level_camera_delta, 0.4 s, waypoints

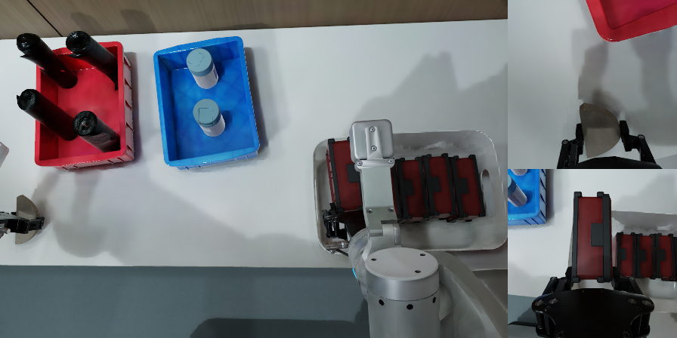R 81 640 102, -3 88 47, 100 -1 9, 46. L -519 821 122, 5 97 22, 98 0 -20, 45. Camera 861, -9 96 25, 100 9 0

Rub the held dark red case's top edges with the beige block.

R514517500499504501454 L501516499500500500495
